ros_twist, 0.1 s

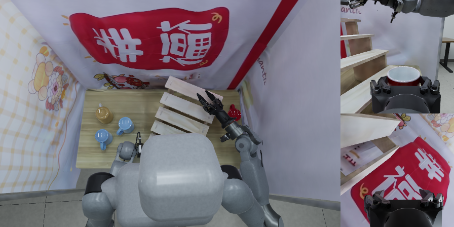R 408 -191 379, 83 56 3, -42 59 69, 89. L 183 -83 129, 0 -98 -21, -100 0 0, 78. Camera 23 -17 1331, 29 -2 -96, -6 -100 0

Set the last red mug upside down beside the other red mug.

right_twist: {linear: {x: -0.177, y: 0.088, z: -0.058}, angular: {x: -0.14, y: -0.15, z: 0.52}}
right_gripper: {position: 0.089}
left_twist: {linear: {x: -0.026, y: 0.021, z: 0.122}, angular: {x: 0.00, y: 0.00, z: 0.00}}
left_gripper: {position: 0.064}
